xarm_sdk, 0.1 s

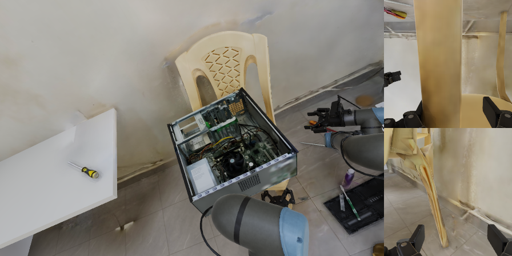R 760 -318 338, 48 83 -28, 87 -50 0, 88. L 467 -66 290, 99 -10 -4, 10 99 -9, 77. Camera -2 -10 1349, 66 24 -71, -5 -93 -35
right.set_servo_cartesian([759.5, -318.0, 338.2, 179.4, -73.8, 60.7])
right.set_gripper_position(850)
left.set_servo_cartesian([467.1, -65.6, 290.2, -115.4, 84.1, -121.2])
left.set_gripper_position(745)

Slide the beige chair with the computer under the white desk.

right.set_servo_cartesian([759.6, -318.0, 338.3, 179.2, -73.8, 60.8])
left.set_servo_cartesian([463.9, -51.6, 291.4, -120.5, 83.9, -127.2])
left.set_gripper_position(740)
